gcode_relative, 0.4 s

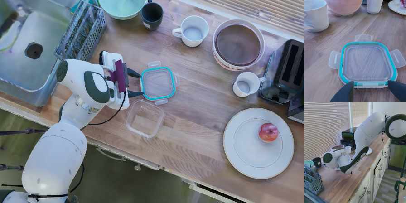R 672 -44 30, 30 -58 -76, -88 -48 1, 62. Camera 384 -196 1148, 21 7 -97, 33 -94 0

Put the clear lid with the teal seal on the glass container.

G91 G1 X2.5 Y-4.3 Z-1.3 A0.0 B0.0 C0.0 S62.2
